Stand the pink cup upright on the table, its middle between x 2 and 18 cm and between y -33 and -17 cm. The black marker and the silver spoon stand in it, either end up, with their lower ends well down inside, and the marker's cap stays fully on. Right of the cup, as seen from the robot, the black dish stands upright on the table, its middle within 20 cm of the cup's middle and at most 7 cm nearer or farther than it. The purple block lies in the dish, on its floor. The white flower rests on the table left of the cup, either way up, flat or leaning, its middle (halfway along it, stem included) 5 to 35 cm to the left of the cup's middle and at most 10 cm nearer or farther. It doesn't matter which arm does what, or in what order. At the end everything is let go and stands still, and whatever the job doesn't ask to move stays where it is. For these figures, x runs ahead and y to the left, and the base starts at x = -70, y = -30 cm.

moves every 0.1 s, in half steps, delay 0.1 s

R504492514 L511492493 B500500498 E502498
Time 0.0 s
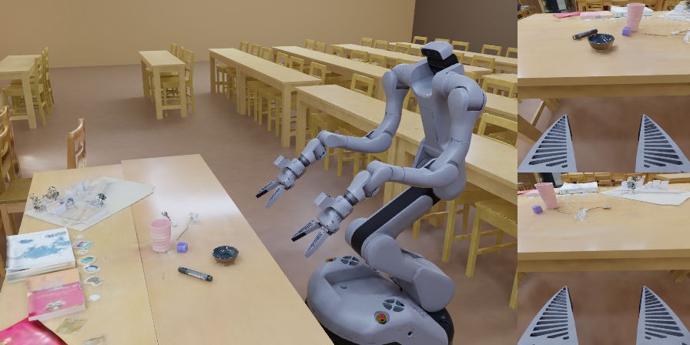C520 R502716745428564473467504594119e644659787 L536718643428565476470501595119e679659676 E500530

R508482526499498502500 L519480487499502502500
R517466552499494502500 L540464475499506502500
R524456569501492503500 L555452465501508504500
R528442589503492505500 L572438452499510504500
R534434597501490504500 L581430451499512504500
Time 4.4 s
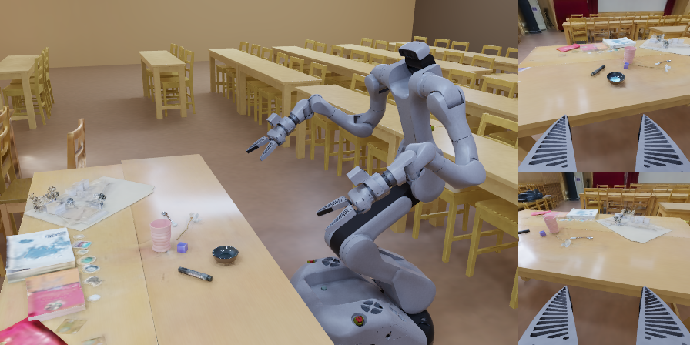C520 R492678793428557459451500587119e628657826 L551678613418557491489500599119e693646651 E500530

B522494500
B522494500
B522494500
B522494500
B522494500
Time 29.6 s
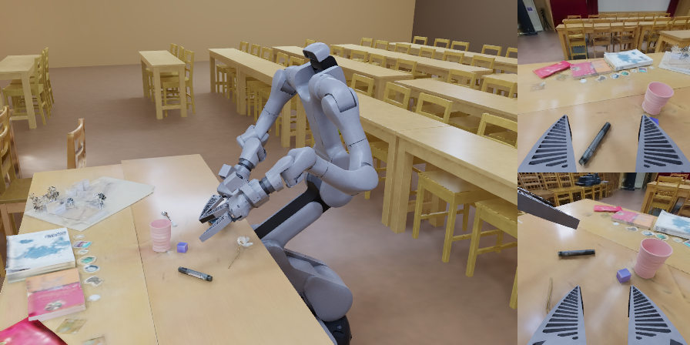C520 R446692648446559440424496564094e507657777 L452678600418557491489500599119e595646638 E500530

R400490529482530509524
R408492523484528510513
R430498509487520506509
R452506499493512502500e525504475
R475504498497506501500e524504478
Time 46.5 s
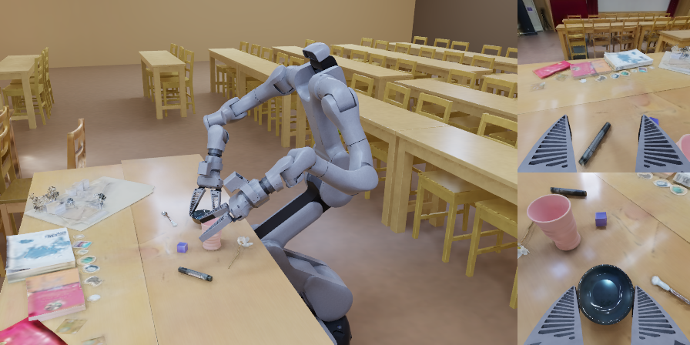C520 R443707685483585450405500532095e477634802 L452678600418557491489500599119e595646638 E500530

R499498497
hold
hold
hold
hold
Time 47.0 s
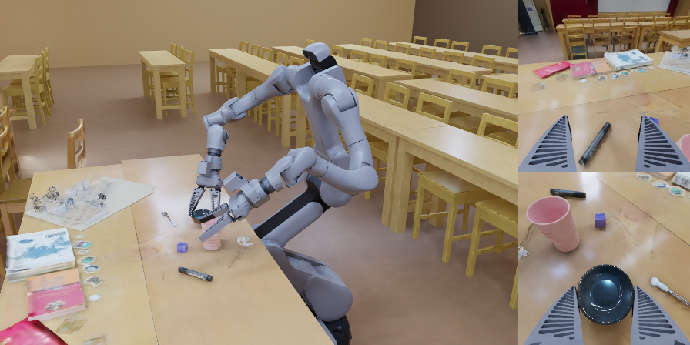C520 R443707685483585450405500532095e477634802 L452678600418557491489500599119e595646638 E500530

hold
R501512503
R501524503
R501528503
R501524503
R502514501500500500520e498496506
R502508501500500500520e496494505
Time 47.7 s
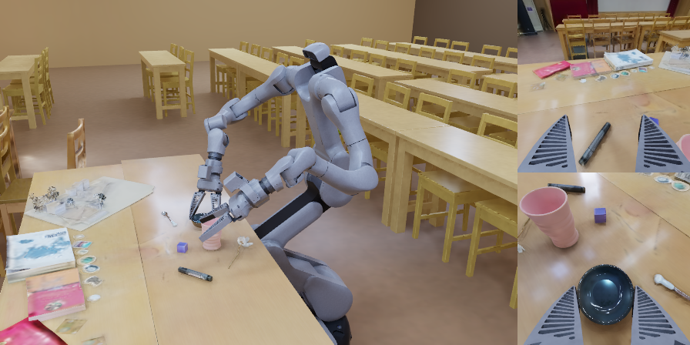C520 R444712685484585450405501532095e478635803 L452678600418557491489500599119e595646638 E500530

R494496500499500502519
R497498501
hold
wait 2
R501486503
R502470507
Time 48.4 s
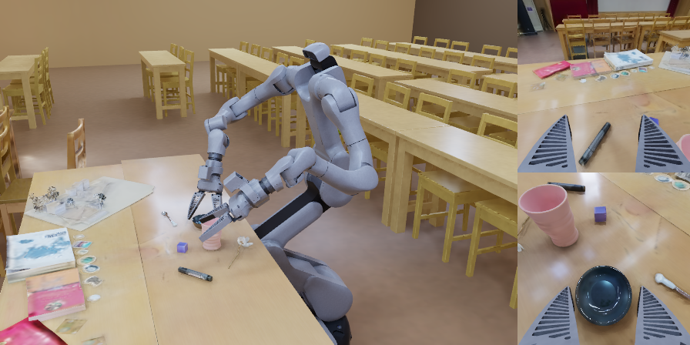C520 R444711685483585450405500532113e477634804 L452678600418557491489500599119e595646638 E500530

R498440499496498501495
R494422492492498504495
R481448443485496506475
R470484400479494506478
R467498374477494505472
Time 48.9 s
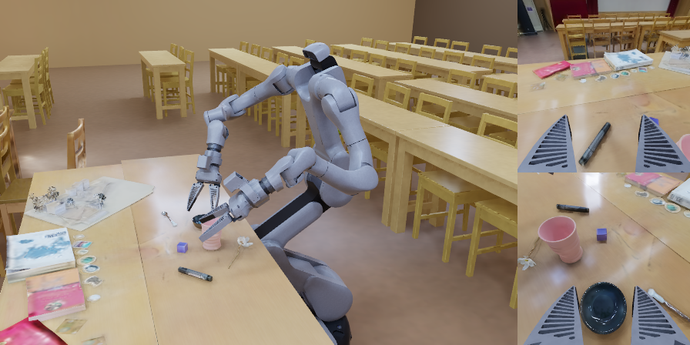C520 R441700679482580443405500530090e475632803 L452678600418557491489500599119e595646638 E500530

R466498371477494505484
R471498383479496506484
R475500402482496505494
R486506432489496503495
R490510455493498502500
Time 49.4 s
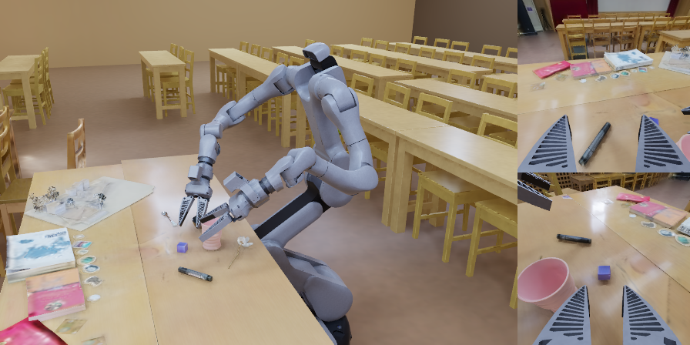C520 R433701651481568429403500526059e475636790 L452678600418557491489500599119e595646638 E500530

R495506477
R499502491
hold
hold
R498512487
R495522475
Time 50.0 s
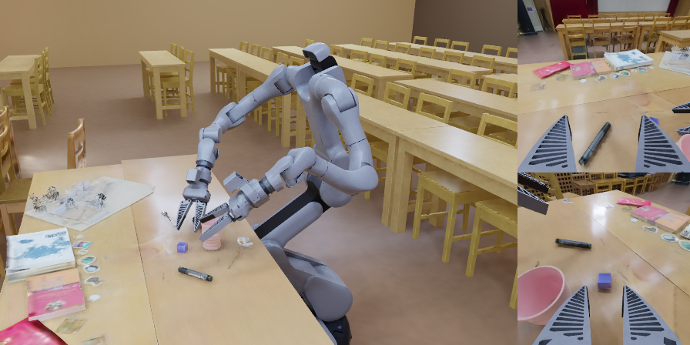C520 R432703647481567428403500526059e476637785 L452678600418557491489500599119e595646638 E500530

R493536458
R488544446
R491536451
R494524460
R494516473
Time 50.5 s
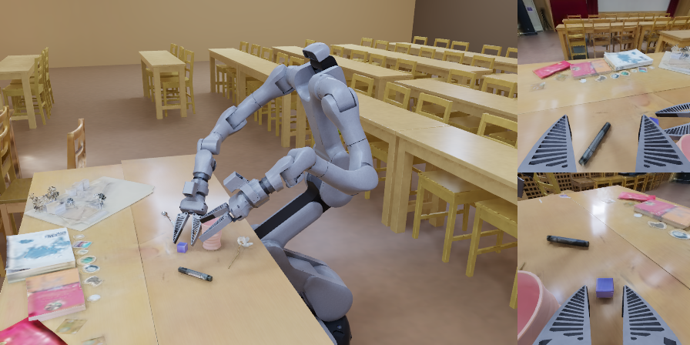C520 R430712638481567429403500526059e478638775 L452678600418557491489500599119e595646638 E500530

R496512480
R497504489500500500460
R499500496500500500460
R498498499500500500460
R498500499500500500467
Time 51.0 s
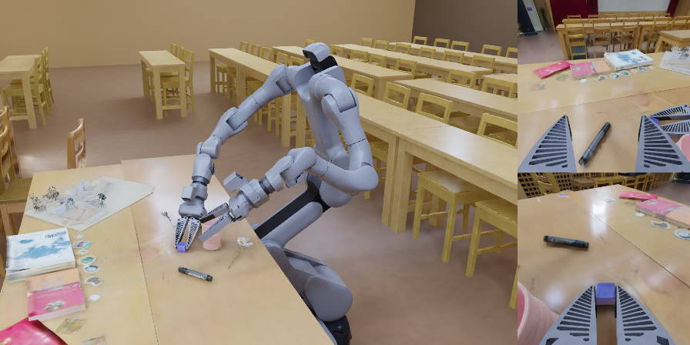C520 R430714635481567428403500526034e479638771 L452678600418557491489500599119e595646638 E500530

R498500499500500500467
R500498500500500500467
R500488500
R499478502
R499456515500498500490
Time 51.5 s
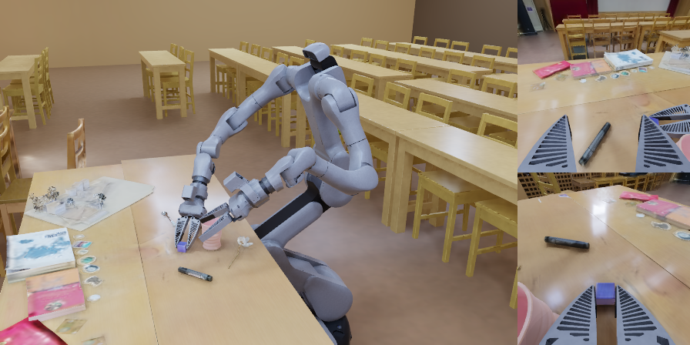C520 R430712635481567428403500525033e478638774 L452678600418557491489500599119e595646638 E500530

R504440527
R512448567500494500490
R523468604500490500490
R525484630503490499490e507498628
R529490636503490499490e519494628
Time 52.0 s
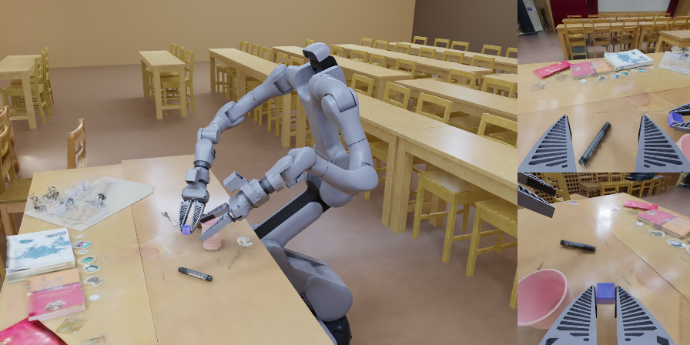C520 R434699651486566426402500518033e475634791 L452678600418557491489500599119e595646638 E500530

R535500640503490499490
R533496637503490499490
R522496619502492501490
R517502602502494501490
R511516564
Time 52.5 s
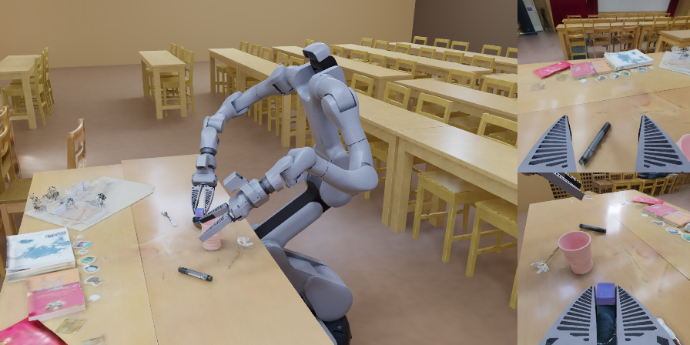C520 R443698680494567426400501509033e480630816 L452678600418557491489500599119e595646638 E500530

R503526535500498500490
R505520512
R502512507
R501504503
R501504503
